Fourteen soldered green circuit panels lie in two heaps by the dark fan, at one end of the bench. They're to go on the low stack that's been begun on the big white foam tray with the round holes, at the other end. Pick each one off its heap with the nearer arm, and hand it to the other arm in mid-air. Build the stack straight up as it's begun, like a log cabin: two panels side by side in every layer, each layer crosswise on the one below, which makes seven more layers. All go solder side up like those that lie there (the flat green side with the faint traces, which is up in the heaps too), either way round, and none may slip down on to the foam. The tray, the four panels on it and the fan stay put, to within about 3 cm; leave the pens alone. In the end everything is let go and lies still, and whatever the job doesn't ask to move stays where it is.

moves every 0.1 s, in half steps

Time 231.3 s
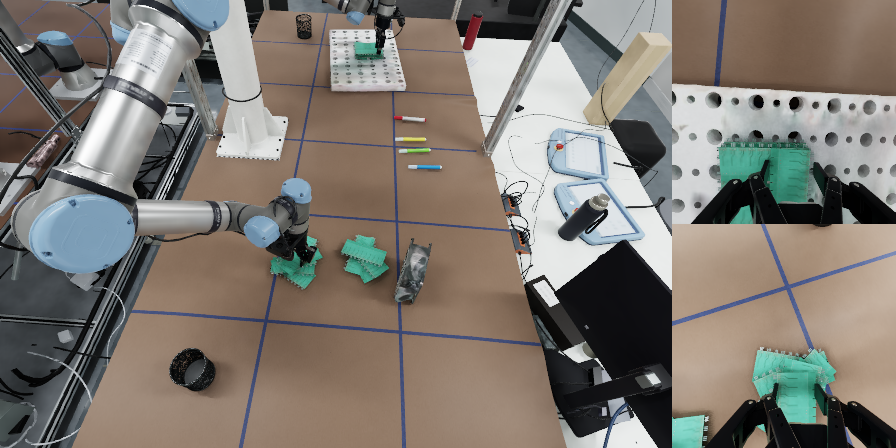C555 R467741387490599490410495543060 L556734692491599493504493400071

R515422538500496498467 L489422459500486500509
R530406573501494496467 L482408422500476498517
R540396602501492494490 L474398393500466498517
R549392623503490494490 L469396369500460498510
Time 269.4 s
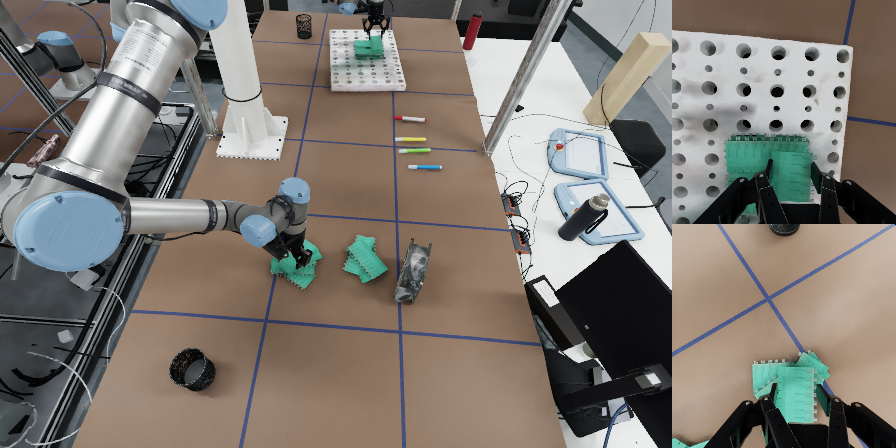C555 R464739385488599490422497562065 L554729712507599490600494504060

R496516497500498502500 L501510508
R497514496 L501510506
R498512498 L501510506
R498512498 L501508506
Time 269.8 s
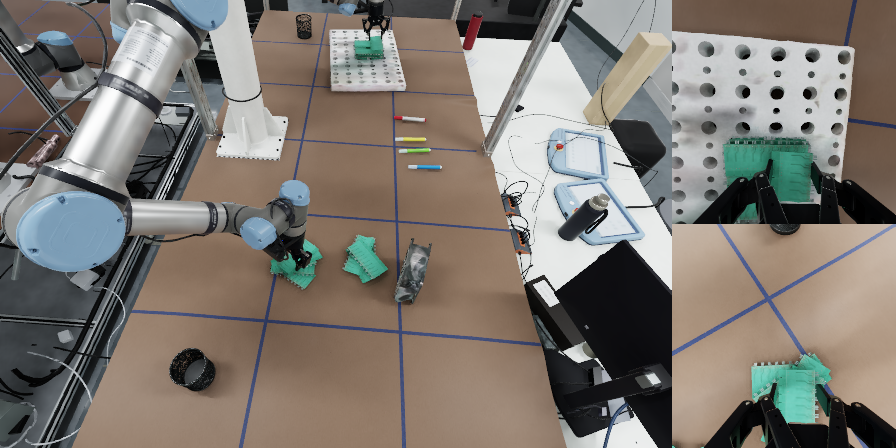C555 R464741384488599490421497562065 L554730713507599490600494504060

R498510498 L501508506
R498508500 L501506504
R498508500 L502506502
R498508500 L502506500
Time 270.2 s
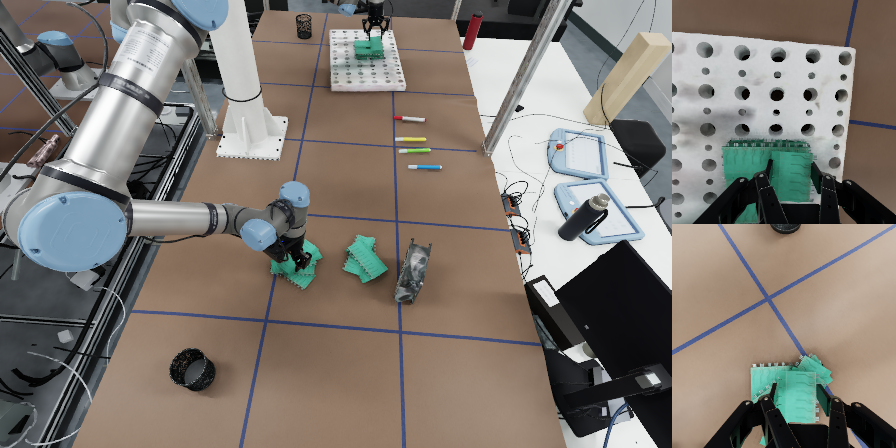C555 R464742384488599490421496562065 L554731713507599490600494504060

R500510500 L502508500
R500510500 L502508498
R500510502 L502508498
R500510502 L502508498
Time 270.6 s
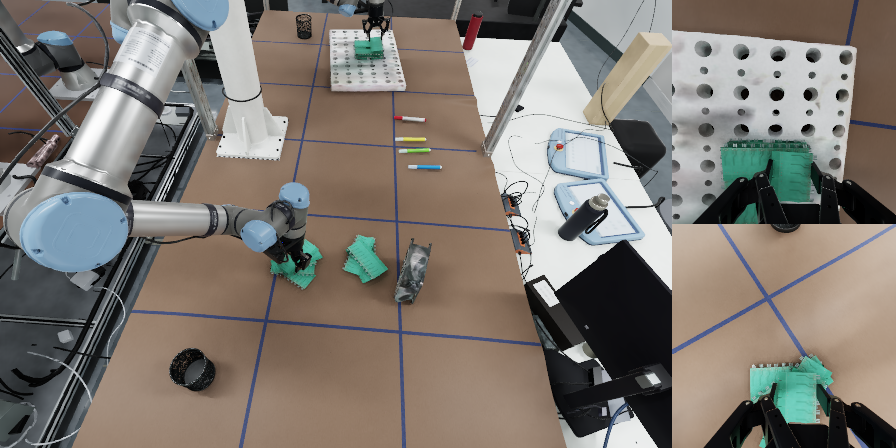C555 R463742383488599490421496562065 L554732713507599490600494504060

R500508502 L502508498
R500508502 L500508498
R500508500 L500508498
R500508500 L500506498
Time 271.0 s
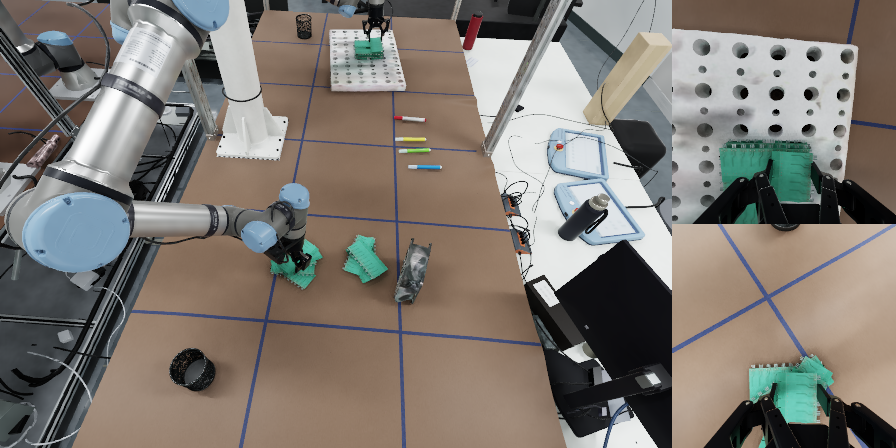C555 R463743383488599490421496562065 L554732713507599490600494504060

R500506500 L502506500
R500506502 L502504500
R500504502
R500504502
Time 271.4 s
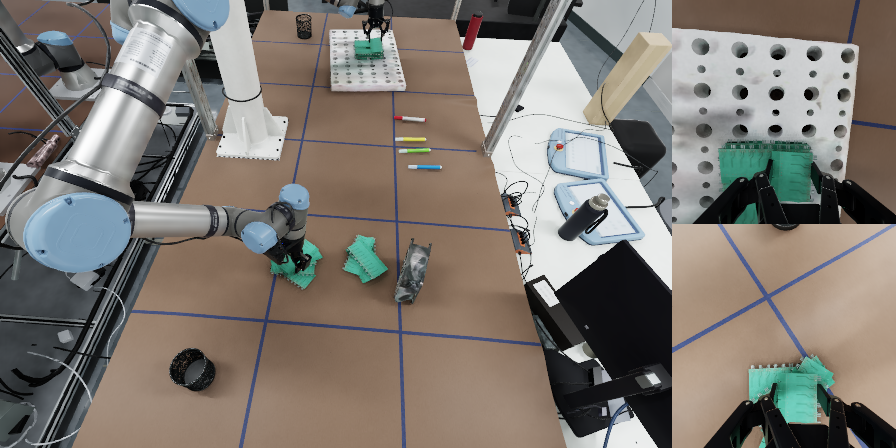C555 R463744383488599490421496561065 L555733713507599490600494504060

hold
hold
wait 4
R500498500 L500500500500500500514
R502496500 L500500500500500500511
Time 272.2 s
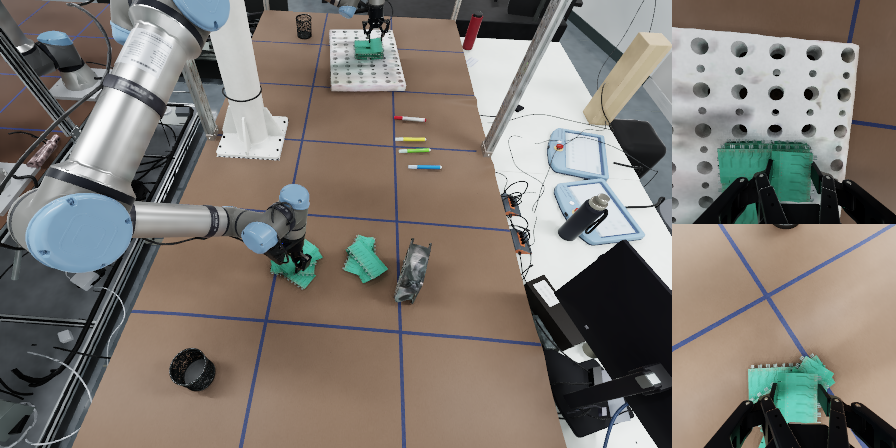C555 R463744384488599490421496561065 L555733713507599490600494504060

R500496500 L500500500500500500511
L500500500500500500511
R500496500500500500493 L500500500500500500508
R500498500500502500493
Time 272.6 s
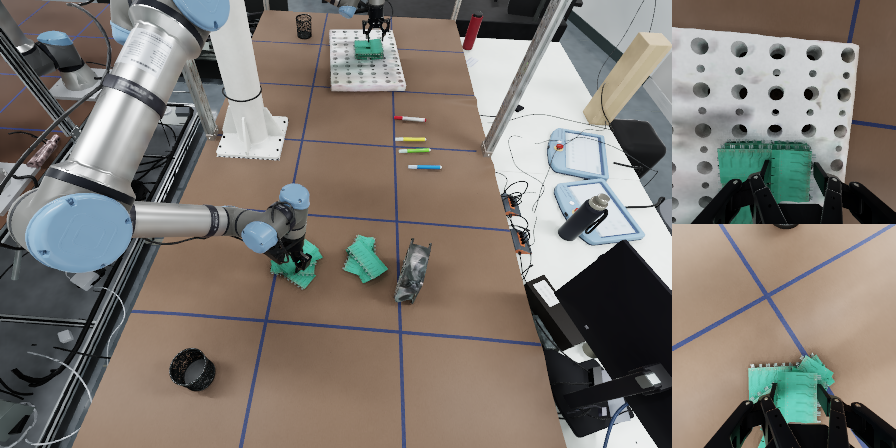C555 R464744384488599490421496561065 L555733713507599490600494504071

R500484498500502500493 L500486500
R500470498 L500472498
R506444517500498500466 L495444476500502500509
R515420538500494498467 L491420459500502500509
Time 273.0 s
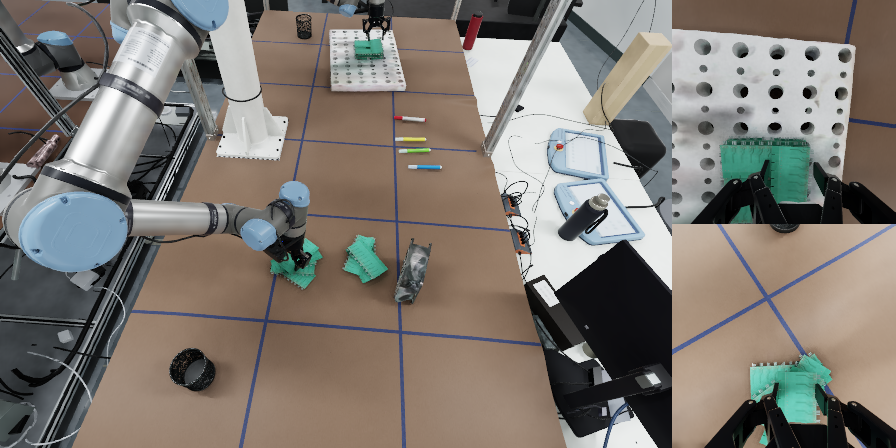C555 R464741384488599490421496562060 L555730712507599490600494503071

R530404573499490496467 L482406422502502500517
R540392602501486494467 L475396390502502500517
R549388623501484494490 L470394367502502500510
R542412601501488494490 L475420390502502500508
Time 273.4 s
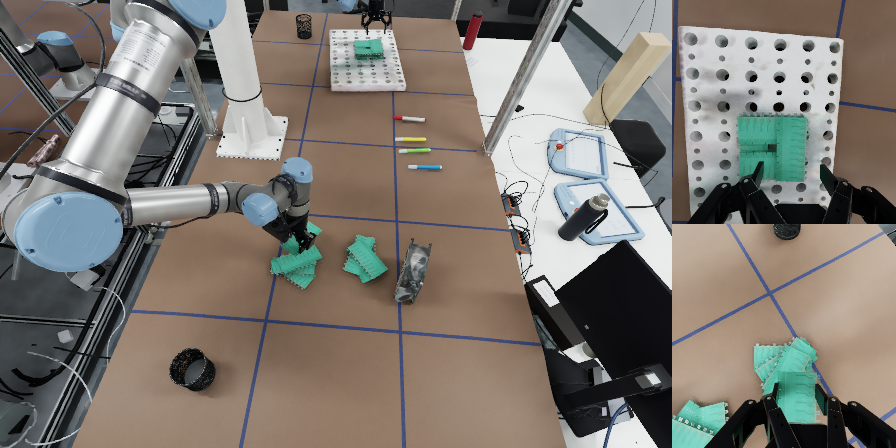C555 R468729395490599490418498558060 L553718700507599490600493502087

R545412609501486494490 L472420383
R545410615501486494490 L472418377502502498500
R551402628503484494490 L470410363
R557394640503484494490 L468402351502504498500
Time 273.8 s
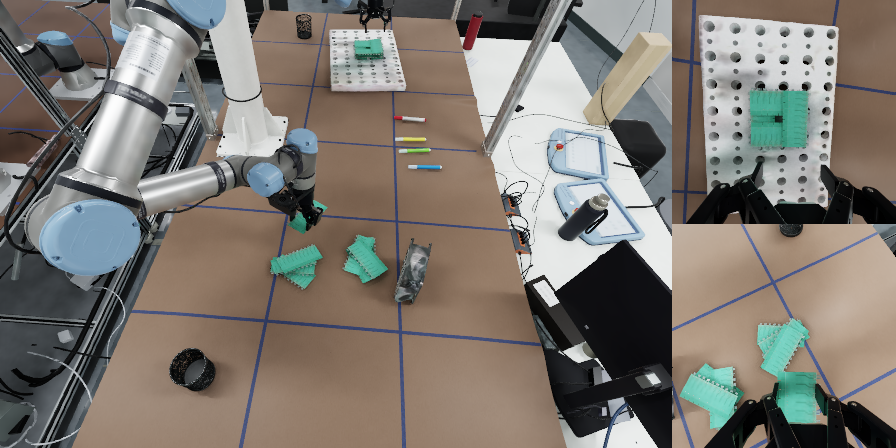C555 R473718409493599490415499553060 L549709685507599491600493501087

R545416609503488494490 L474422382
R545412611503486494490 L474420378
R545410615503486494490 L473418374
R551402628503484494490 L471410361
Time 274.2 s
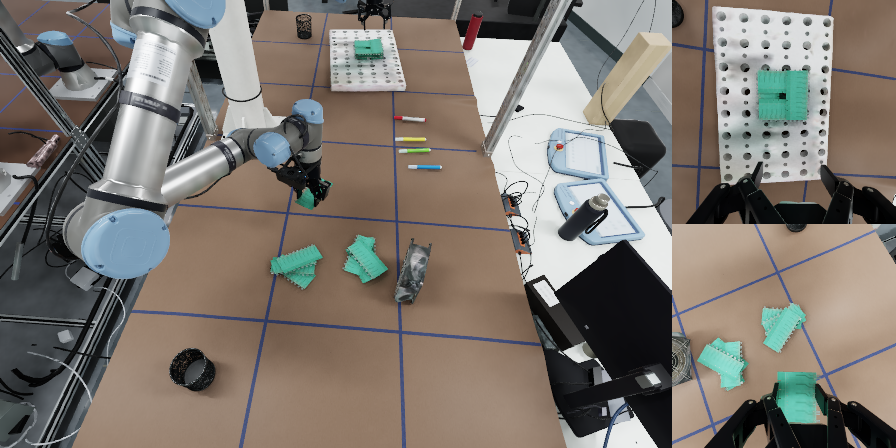C555 R479707423496600491412501548060 L546699670508599491600492500087

R557394640503484494490 L470402349502504500500
R545416609501486494490 L474422380
R545412613501486494490 L474420378
R545410615503486494490 L471418375
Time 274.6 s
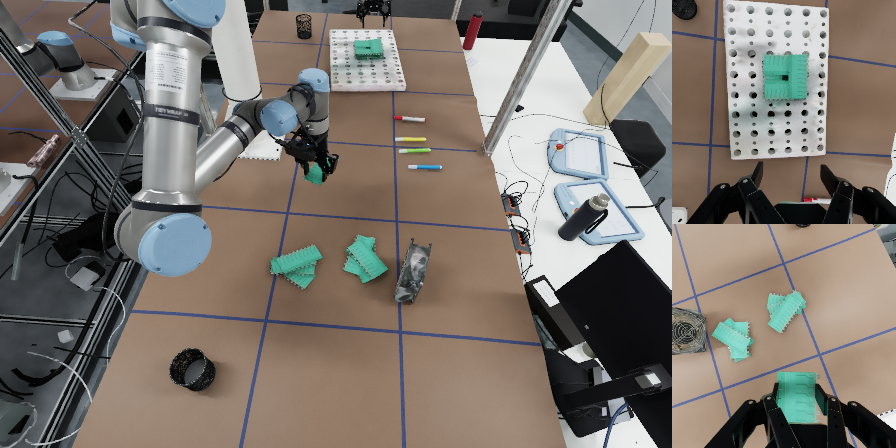C555 R485696438499600492410502543060 L543688654508599492600492499087

R551400628503484494490 L469410361502502498500
R555392640503484494490 L468402349
R543416609503486496490 L474422382
R545412611503486496490 L474420378500504498500
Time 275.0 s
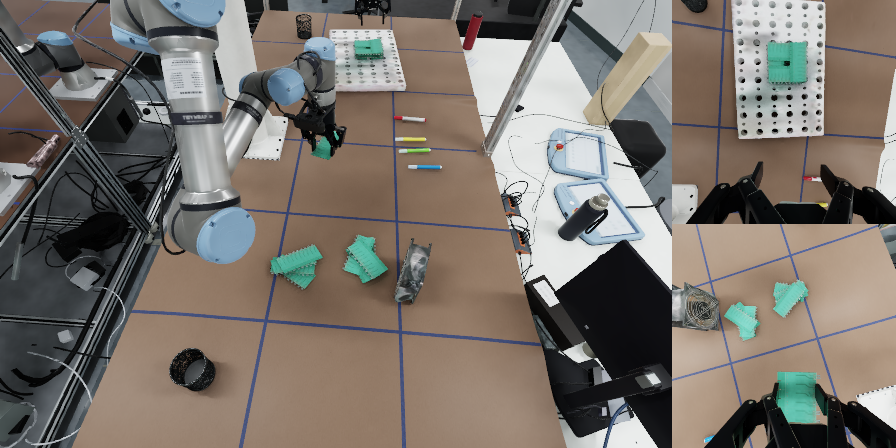C555 R491685453502600493407504537060 L540678637508599492600491498087

R545410615503486494490 L473418374
R551400628503484494490 L469410361
R555394640505484493490 L468402349502504498500
R545416609503488496490 L474422382
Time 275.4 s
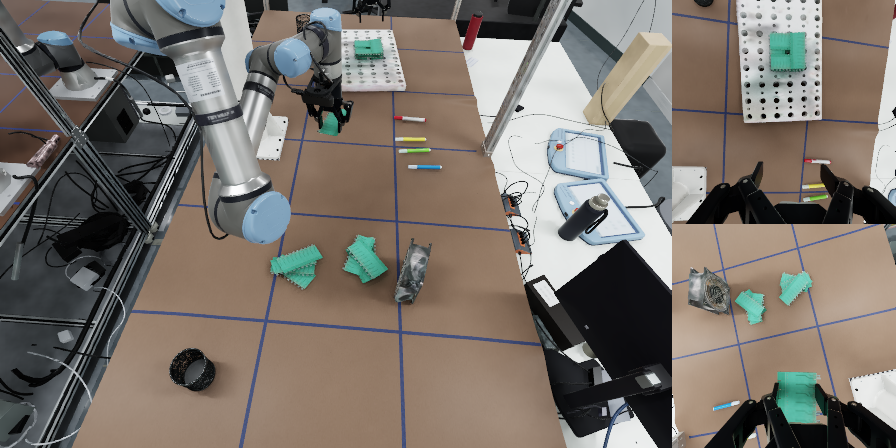C555 R497674467504600495405506531060 L537668621509599492600491496087

R545414613503486496490 L474420378
R546410617503486496490 L471418375
R551402628503484494490 L469410361502502500500
R555392640505484493490 L468402349502504500500
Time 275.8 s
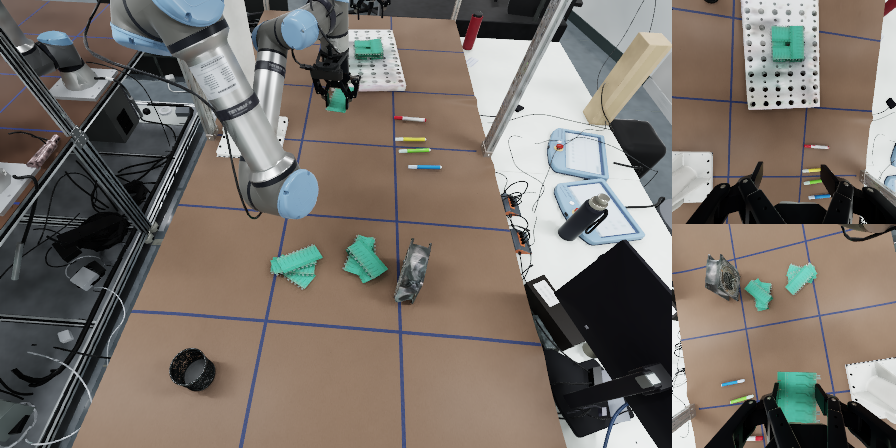C555 R502663481507600497404507526060 L534658606509599493599490495087

R545414609503486496490 L474422382
R545412613503486496490 L474420378
R548410617503486496490 L473418374
R551400628505484495490 L471410361502502498500
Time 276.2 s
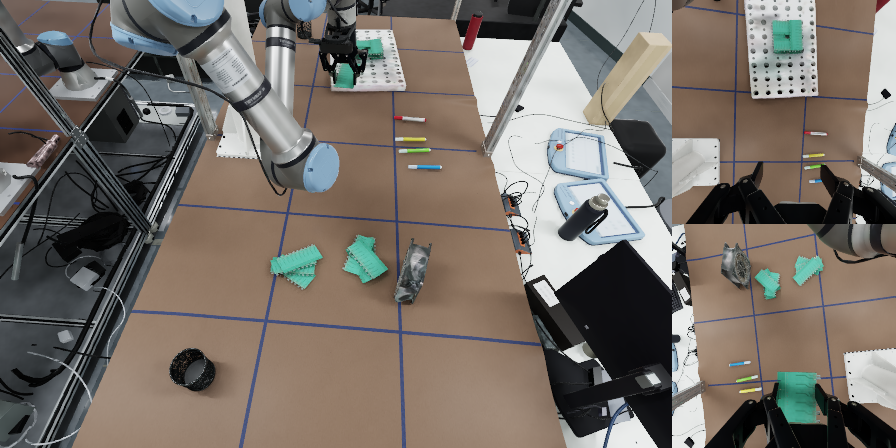C555 R508652496509600499402509520060 L531648591509599493599490494087

R555392640505484493490 L468402349
R543414611503488496490 L474422382
R543412613503486496490 L474420378502504498500
R546410617503488496490 L473418374
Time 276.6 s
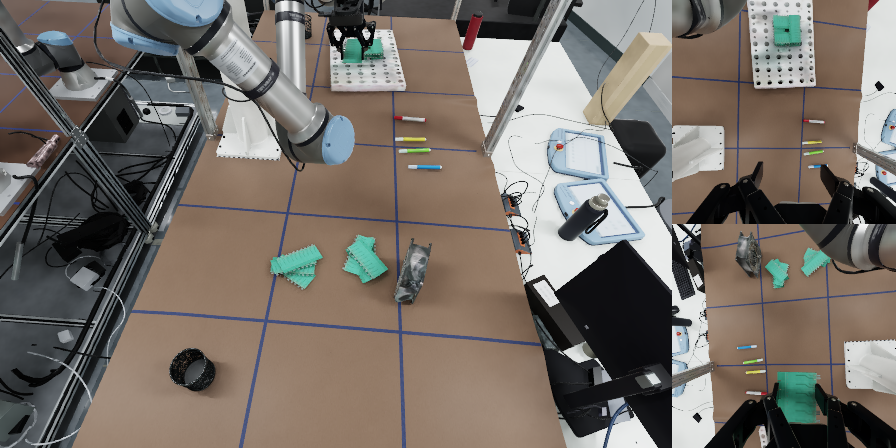C555 R514641510511599501402511514060 L528638574510599494599489493087

R551400628505486495490 L471410361
R549406625503488496490 L472414366
R545412613504492497490 L474420378
R533436582502494498490 L481442414
